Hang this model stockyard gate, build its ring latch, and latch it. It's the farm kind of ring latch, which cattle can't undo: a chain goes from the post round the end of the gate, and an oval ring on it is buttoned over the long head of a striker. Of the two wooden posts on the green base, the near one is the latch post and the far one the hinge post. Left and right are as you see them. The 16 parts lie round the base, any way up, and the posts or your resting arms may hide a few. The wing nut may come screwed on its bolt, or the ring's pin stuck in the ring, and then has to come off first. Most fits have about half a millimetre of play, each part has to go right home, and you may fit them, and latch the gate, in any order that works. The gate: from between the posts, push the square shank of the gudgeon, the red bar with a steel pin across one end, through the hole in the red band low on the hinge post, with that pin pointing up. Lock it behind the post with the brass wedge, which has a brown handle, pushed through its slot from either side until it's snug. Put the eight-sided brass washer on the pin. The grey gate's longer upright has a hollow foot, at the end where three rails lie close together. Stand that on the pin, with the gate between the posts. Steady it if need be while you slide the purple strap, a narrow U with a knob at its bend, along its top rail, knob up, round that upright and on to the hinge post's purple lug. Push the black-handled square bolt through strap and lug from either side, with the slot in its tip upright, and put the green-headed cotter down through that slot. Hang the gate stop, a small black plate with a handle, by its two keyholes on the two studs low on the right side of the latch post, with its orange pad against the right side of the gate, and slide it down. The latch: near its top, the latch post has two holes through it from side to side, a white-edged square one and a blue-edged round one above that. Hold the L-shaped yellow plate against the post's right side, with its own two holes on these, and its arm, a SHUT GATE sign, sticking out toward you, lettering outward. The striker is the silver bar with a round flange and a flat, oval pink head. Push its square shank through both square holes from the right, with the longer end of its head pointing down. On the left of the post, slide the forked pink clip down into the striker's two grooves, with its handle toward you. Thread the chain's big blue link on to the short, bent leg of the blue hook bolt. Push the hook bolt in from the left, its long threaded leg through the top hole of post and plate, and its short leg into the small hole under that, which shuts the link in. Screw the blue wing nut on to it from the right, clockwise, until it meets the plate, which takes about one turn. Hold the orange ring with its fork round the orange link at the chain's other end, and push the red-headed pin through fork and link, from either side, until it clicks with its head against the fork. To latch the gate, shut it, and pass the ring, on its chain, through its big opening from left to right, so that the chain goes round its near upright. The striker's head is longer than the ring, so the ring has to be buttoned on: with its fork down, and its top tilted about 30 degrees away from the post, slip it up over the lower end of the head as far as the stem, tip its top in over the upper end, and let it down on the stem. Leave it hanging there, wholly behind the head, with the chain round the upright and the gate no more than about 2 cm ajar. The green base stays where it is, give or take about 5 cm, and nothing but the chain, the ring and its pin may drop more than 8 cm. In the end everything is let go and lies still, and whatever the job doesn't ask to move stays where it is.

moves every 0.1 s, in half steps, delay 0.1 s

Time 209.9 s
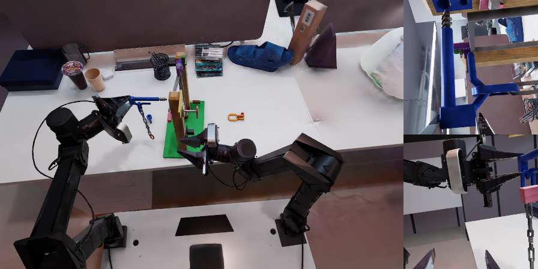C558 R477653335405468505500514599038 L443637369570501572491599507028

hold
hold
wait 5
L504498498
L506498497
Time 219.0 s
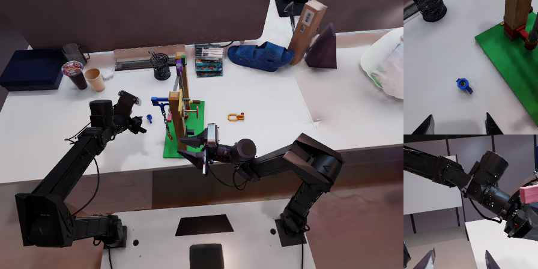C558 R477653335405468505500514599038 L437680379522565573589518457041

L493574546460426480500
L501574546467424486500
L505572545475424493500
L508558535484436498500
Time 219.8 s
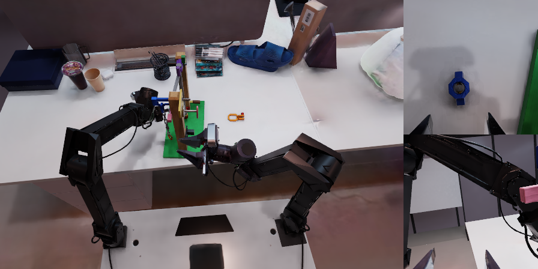C558 R477653335405468505500514599038 L444702394484584552597503525042

L492500501502492504500
L492498499
L492498499
L492498499
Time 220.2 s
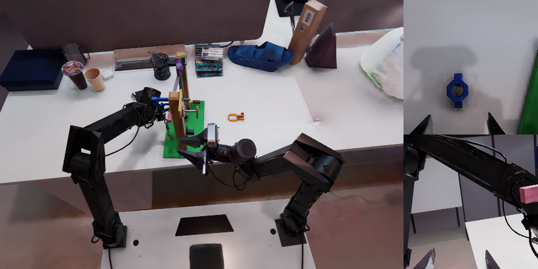C558 R477653335405468505500514599038 L444703394482584552596503529042

L492498499
L494500499
hold
hold
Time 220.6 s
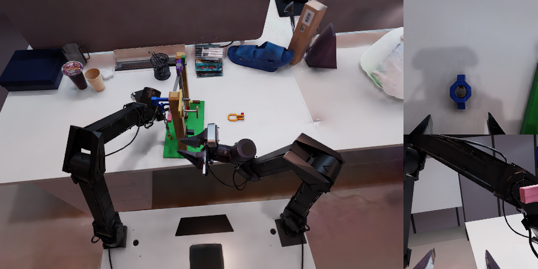C558 R477653335405468505500514599038 L443703394481583552595504530042

hold
hold
L495518512
L489536523500504500500
L491538529
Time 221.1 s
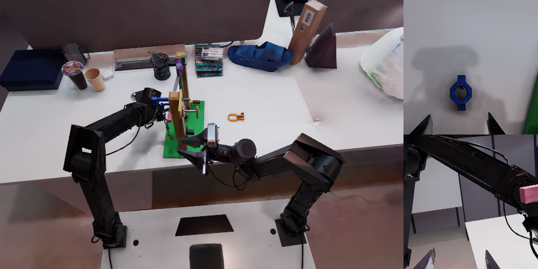C558 R477653335405468505500514599038 L442705395480584551595505530042

L495530528502506498500
L500522522
L502514522
L502506516502502498494
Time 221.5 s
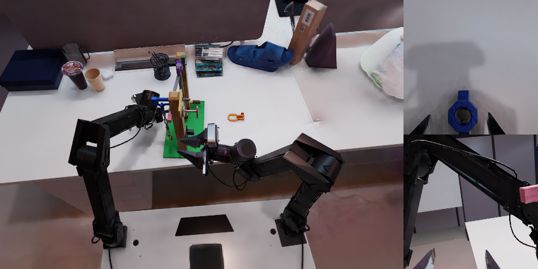C558 R477653335405468505500514599038 L440711399480584551596505528042

L503502510502502498494
L503500506502502498461
L503498506502502498463
L504500504502502498479
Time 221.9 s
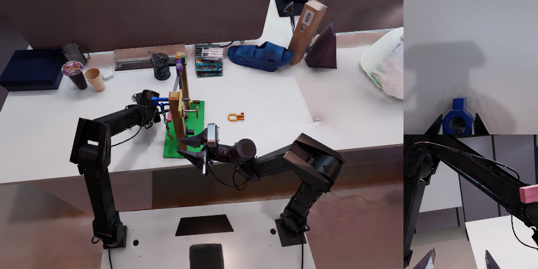C558 R477653335405468505500514599038 L440712400480584551596505528022

L504500504502502498480
L504500504500502498480
L504500502
L504486496
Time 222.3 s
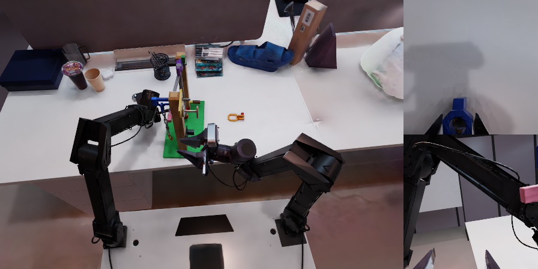C558 R477653335405468505500514599038 L440712400481583552596504528022

L503472492
L503462490
L505456492
L505466490
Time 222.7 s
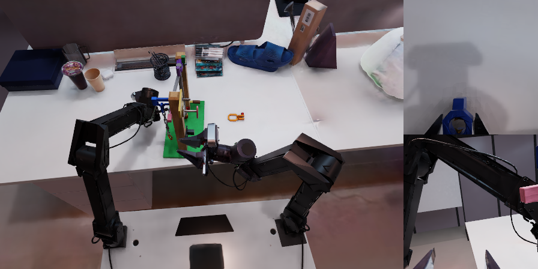C558 R477653335405468505500514599038 L441708399481584551596505527022

L503474492
L500484496
L500488498
L500492500
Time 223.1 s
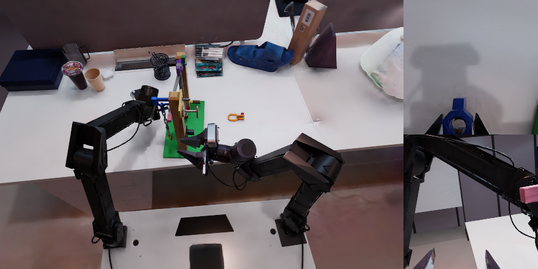C558 R477653335405468505500514599038 L441705398482584551596505527022

L500492500
L500492500
L500492500
L500494500
L500496500
hold
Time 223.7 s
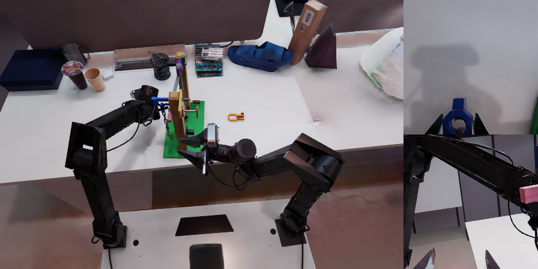C558 R477653335405468505500514599038 L441704398482584551596504527022

hold
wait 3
R515496506505500487505 L485478490
R531494513511500471505 L470456479
R545506513514494459509 L461430456505500492490
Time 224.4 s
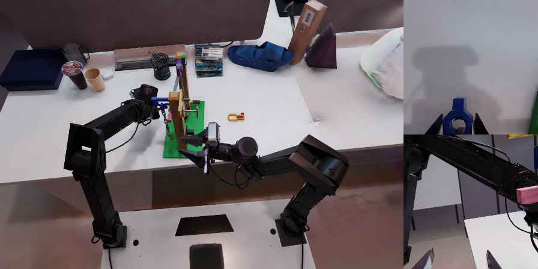C558 R479652336404473504501512599041 L440701397481583552596504528022

R549526511513490453507 L460422437505500487490
R550546517509484455509 L484418422513496473490
R550554523505478456506 L509422412520494460490
R537554530501478468506 L537436401526494444490
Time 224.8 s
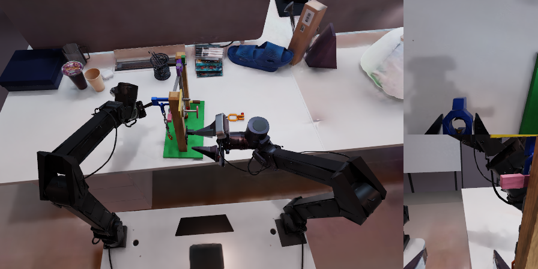C558 R488656340400498498498504600051 L434684385488580559595491531022

R525548529498478480500 L551444397531492433490
R514538524497484490500 L563456400530496425490
R508522517498488496500 L569464405528500423490
R504506504500492500500 L574480411525506420490
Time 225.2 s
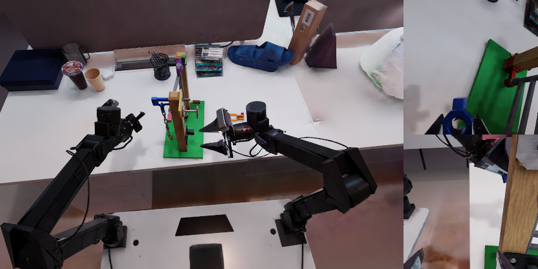C558 R493665347401511488489506599055 L443672365516566574580448530022

L574488413521510418490
R500496496 L577496420517516417490
R500496496 L581498424515522419490
R500496496 L581496434512528425490
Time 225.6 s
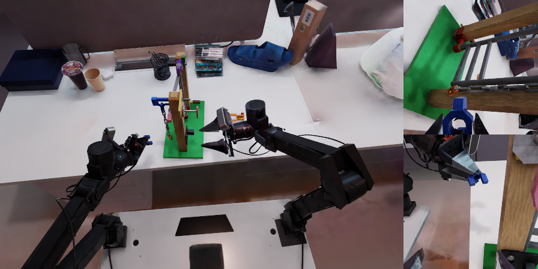C558 R493666347402511487487506599055 L456670347547539579545412517022

L580492444512532429490
L577480472512530443490
L573468494513526455490
L571460518517516470490
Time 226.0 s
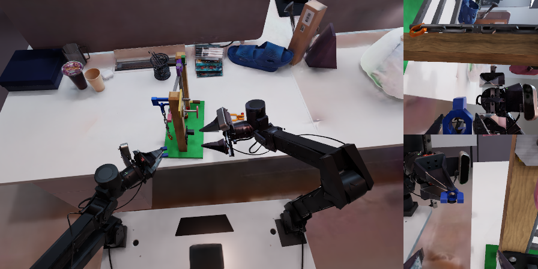C558 R493666347402511485486506599055 L470669338570513570510401508022

L569462532518510480490
L560472537518504486490
L554478536517502488490
L540484524515500492490
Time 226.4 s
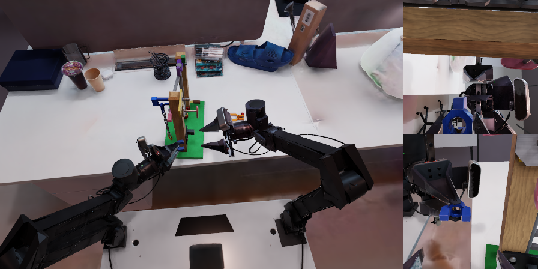C558 R493666347402511485486506599055 L483667344575502566500400502022

L529488515511500493490
L515490506509500495490
L508494501506502497490
L502494498
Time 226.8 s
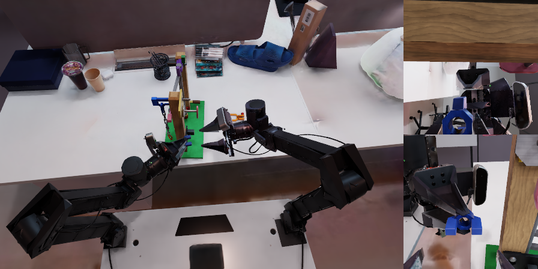C558 R493666347402511485486506599055 L488666347575496567497400498022

L502496498
L502498498
L502498496
L502498496
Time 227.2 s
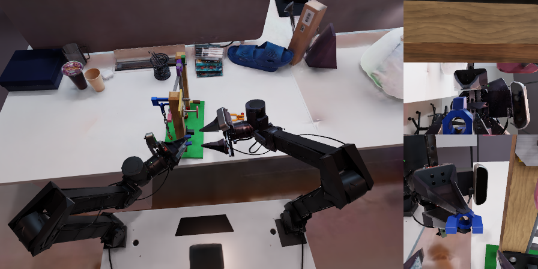C558 R493666347402511485486506599055 L488666347575495566496400497022

hold
hold
hold
hold
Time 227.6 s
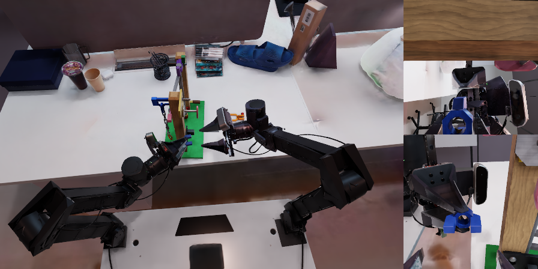C558 R493666347402511485486506599055 L488666346575494566496400496022

hold
R484500498502500500500
R468500497504498498500
R466502498
R472504503
R476506501
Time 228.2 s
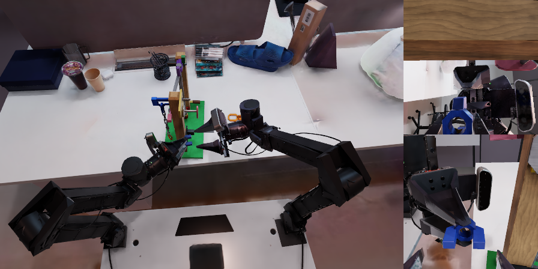C558 R489665346402511484484504599055 L488666346575494566496400496022

R478504502
R480504502
R479502504
R485502504500502500496
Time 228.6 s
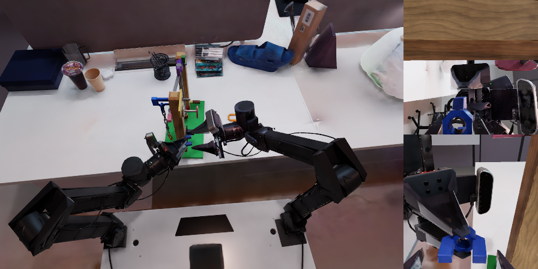C558 R485666345402512484484504599055 L488666346575494566496400496022

R492502503
R496502504500502500460
R496500504500502500460
R498502504500502500461
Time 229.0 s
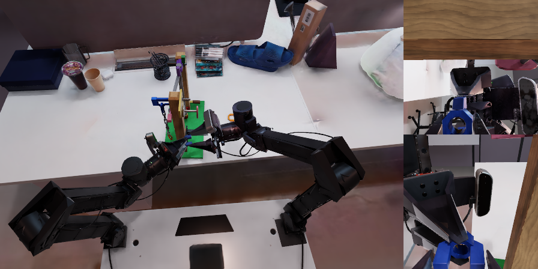C558 R484666345402512484484504599038 L488666346575494566496400496022

R498502502500502500463
R498500502500502500463
R498500502500502500463
hold
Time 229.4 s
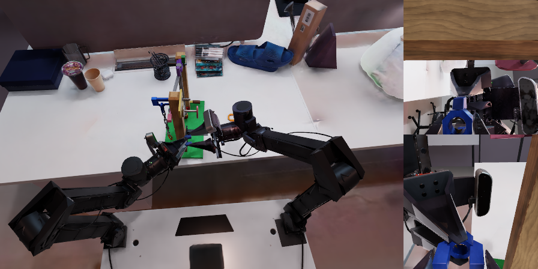C558 R483666346402512484485504599037 L488666346575494566496400496022

hold
hold
hold
L500500500500500500514
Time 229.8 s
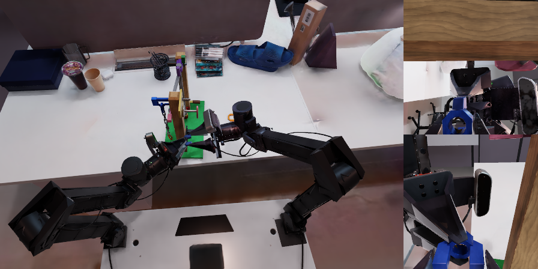C558 R483666346402511484485504599037 L488666346575494566496400496022

L500500500500500500511
L500502498500500500509
L498500498
L489502491
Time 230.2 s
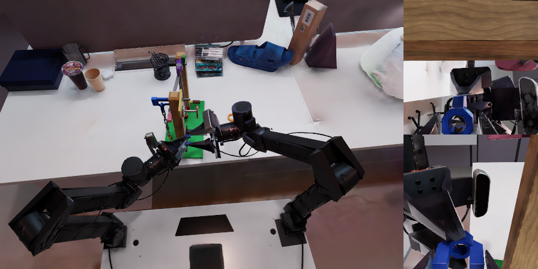C558 R483666346402512486486504599037 L488666346575494566496400496032

L482502484
L476506477
L473506475
L476508479
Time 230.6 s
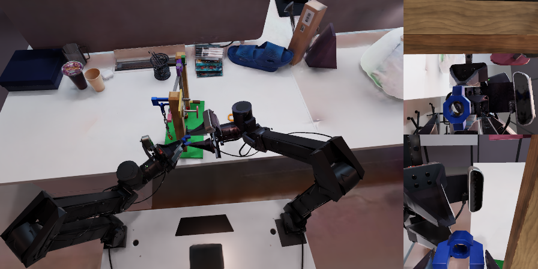C558 R483666346402511485485504599037 L484665343575493566495400495032

L484508484
L493508491
L496506496
L498506500
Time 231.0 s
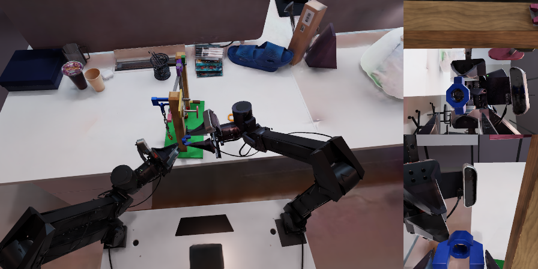C558 R483666346402512485485504599037 L482666340575493566496400495032

L500506500
L500504500
hold
hold
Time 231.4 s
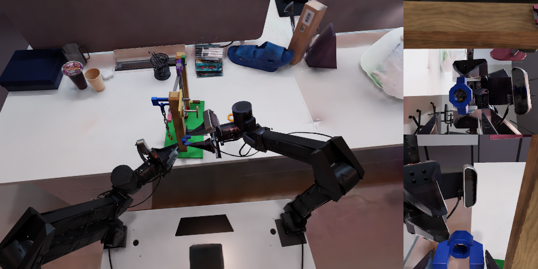C558 R483666346402512485485504599037 L481666340575494566496400495032

hold
hold
R508484499522498502490 L493496505516500518500
R514466500544498507490 L485490512535500534500
R520446500567496513490 L482482516551502550500
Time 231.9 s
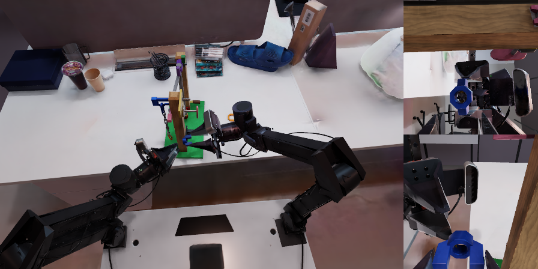C558 R484665345402512485485497599037 L480666341575495566502400490032

R522438500581494517490 L480478514560502557500
R524440499585494515490 L481478512564502559500
R522444498587496513490 L481480512566502559500
R520448500587496513490 L479476512566504559500
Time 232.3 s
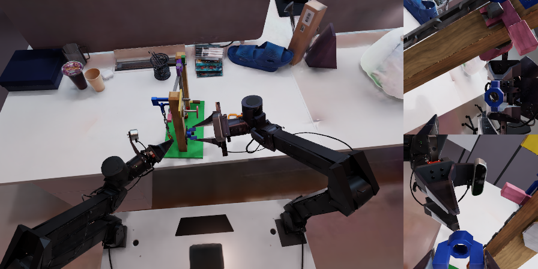C558 R488656345401510487484450585037 L476664344577497564533416457032

R518450502587498511490 L479474512568504558500
R518454504587498511490 L481474510568504558500
R515456506587498511490 L481472508568504558500
R513462507588500509490 L479470508568504556505
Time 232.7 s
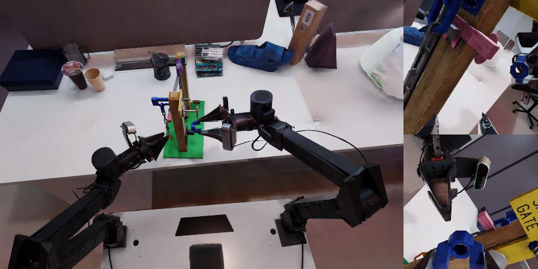C558 R492648346401508490488412546037 L471661347579499561555456429032

R511462509588500509490 L479472508568504556505
R511464513588500509490 L481472510570504556500
R508466517588500509490 L481470510571504554500
R506468519590502508490 L481468510571506554500
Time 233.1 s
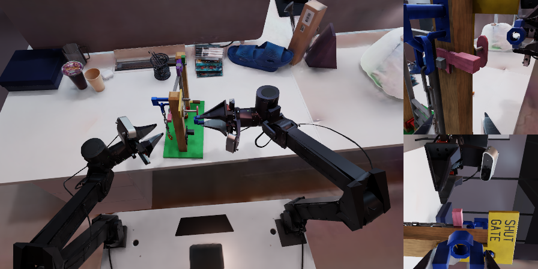C558 R494643349400507493494400495037 L465657351580500559559510420036

R504468521590502508490 L481468508571506552500
R501474526590504508490 L483468510571506550500
R499478530590504508490 L483468512571504550500
R496480536590504506490 L482468514573504550500
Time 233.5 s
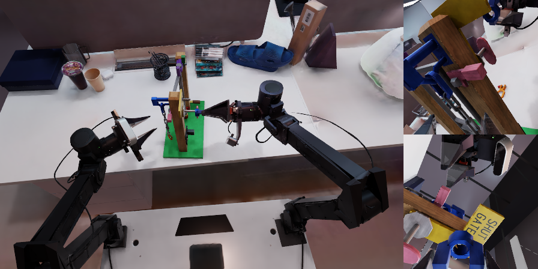C558 R495638354400505497498417444037 L460650355582500557545560434036

R496480538592504506490 L482468514573506548500
R496486536582506505490 L484468516573506548505
R495488532572504504490 L484466516574506546505
R491488523550504503490 L486472517566504541500
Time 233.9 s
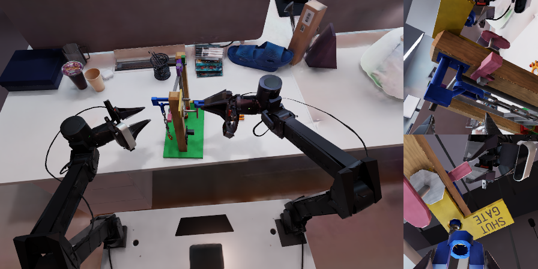C558 R494637361400503500498455411037 L456643359584499554520593470040

R490490515534504504490 L490476515557504534500
R493490509518504502490 L493482513542504525500
R495490506510504501490 L495488510530502519500
R497492506 L498494504517502510500
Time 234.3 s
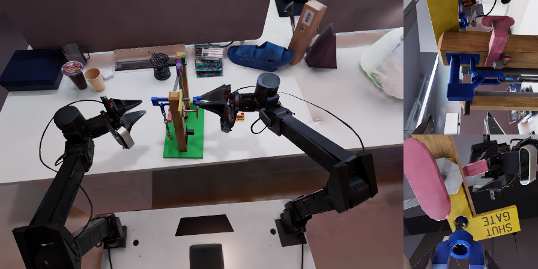C558 R493636364400502501498472404037 L454637363586499551500600502041

R500494504 L500496502506502505500
R500492504
R500492504
R500494504
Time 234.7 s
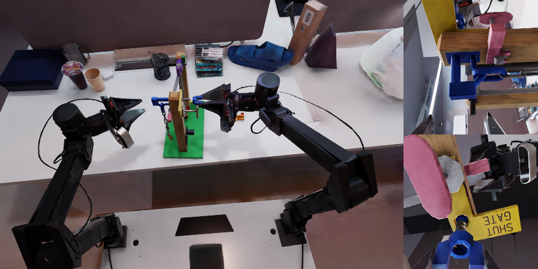C558 R493636364400502502498473404037 L453637363586499550497600507041

hold
hold
hold
hold
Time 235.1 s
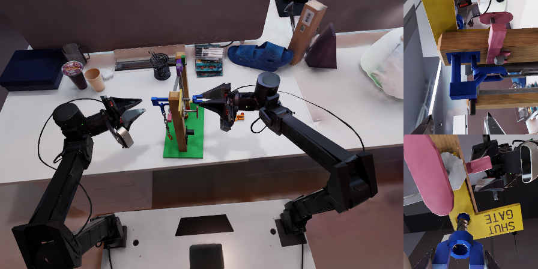C558 R493635364400502503497473404037 L453637363586499550497600507041

hold
L517502510500500496500
L532502520503500494500
L534500522503498494500
L526498519
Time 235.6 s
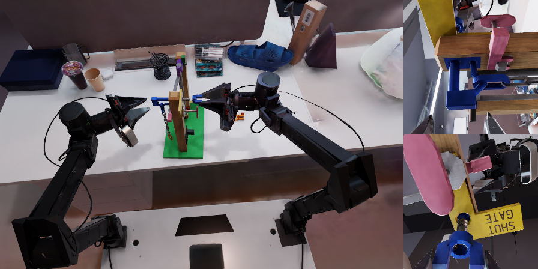C558 R493635364400502503497473404037 L457637365587497549499600507041

L521498514
L519498514
L511496511
L503498506
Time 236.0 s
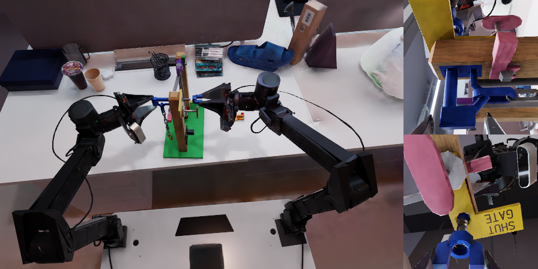C558 R493635364400502503497473404037 L462637368587497549500600507041

L500496504500498498460
L500496502502498498460
L500498502500498500473
L500498502500498500473
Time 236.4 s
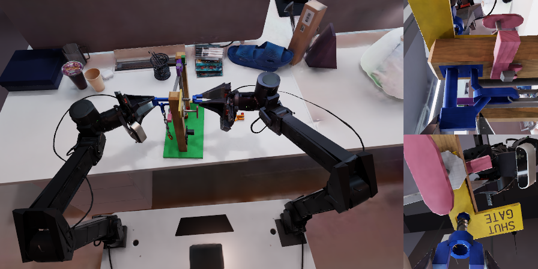C558 R493635364400502503497474404037 L462637368587497550500600507028

L500498502500498500473
hold
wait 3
R496502500
R492504499
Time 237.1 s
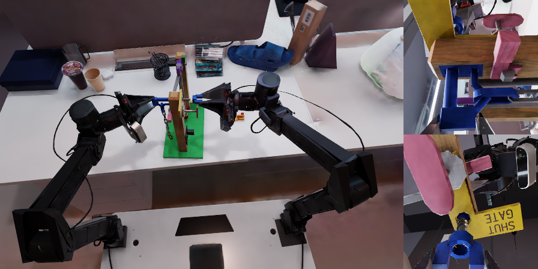C558 R493635364400502503497474404037 L462637368587497550500600507028

R490504499
R488504501
R488504503
R488502503
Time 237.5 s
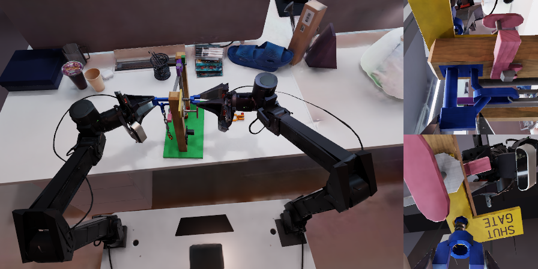C558 R491635364400502502497474404037 L462637368586497550500600507028

R488502503
R488502503
R490502499
R496502500
